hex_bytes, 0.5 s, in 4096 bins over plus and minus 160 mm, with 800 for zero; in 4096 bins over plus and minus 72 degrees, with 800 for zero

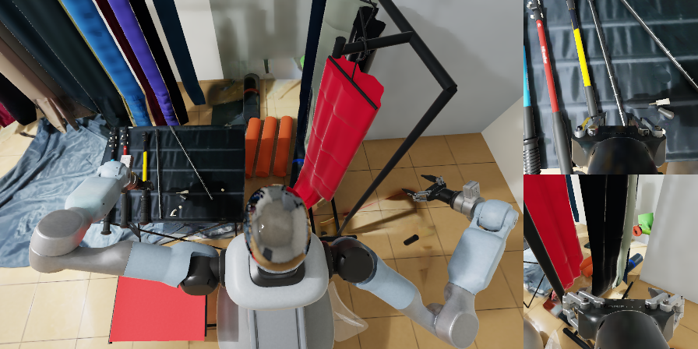R 567 1012 479, -44 60 67, 84 0 55, 104. L -527 1138 516, 0 97 25, 100 1 -5, 33. Camera 1232, -2 89 46, 100 2 0

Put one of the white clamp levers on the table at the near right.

800800800800800800000442BA96D77BC76492DAFD
